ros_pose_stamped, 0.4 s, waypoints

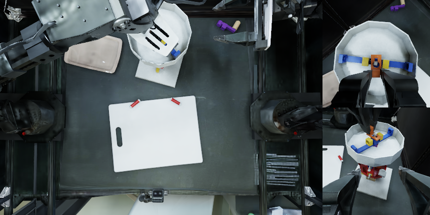R 233 -151 298, 0 94 -34, 99 4 11, 61. L 211 6 275, 28 -23 -93, -65 -76 0, 13. Camera 15 -8 701, 3 -1 -100, 0 -100 1
right_pose: {position: {x: 0.2334, y: -0.1513, z: 0.2976}, orientation: {x: -0.545, y: -0.610, z: -0.429, w: 0.383}}
right_gripper: {position: 0.0613}
left_pose: {position: {x: 0.2114, y: 0.0057, z: 0.2748}, orientation: {x: 0.923, y: -0.339, z: 0.172, w: 0.063}}
left_gripper: {position: 0.0131}

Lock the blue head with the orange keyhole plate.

right_pose: {position: {x: 0.2334, y: -0.1512, z: 0.2980}, orientation: {x: -0.545, y: -0.610, z: -0.430, w: 0.382}}
right_gripper: {position: 0.0616}
left_pose: {position: {x: 0.2023, y: 0.0134, z: 0.2718}, orientation: {x: 0.924, y: -0.340, z: 0.165, w: 0.062}}
left_gripper: {position: 0.0000}
